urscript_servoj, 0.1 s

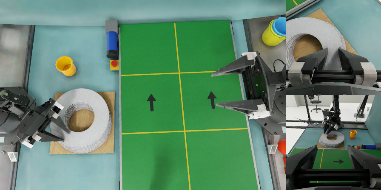R joints 1 -55 70 -3 -8 1, -7 -183 273, -3 99 -12, 100 3 2, 67. L joints 8 -24 83 -99 30 134, -74 260 53, -42 -58 -70, -80 59 0, 23. Camera -160 -4 769, 28 0 -96, -4 -100 -1
servoj([0.0230, -0.9613, 1.2267, -0.0450, -0.1439, 0.0241]) # right
rq_move(0) # right
servoj([0.1378, -0.4229, 1.4457, -1.7196, 0.5204, 2.3428]) # left
rq_move(168) # left

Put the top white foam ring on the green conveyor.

servoj([0.1305, -0.4319, 1.4382, -1.6956, 0.5120, 2.3163]) # left
rq_move(164) # left
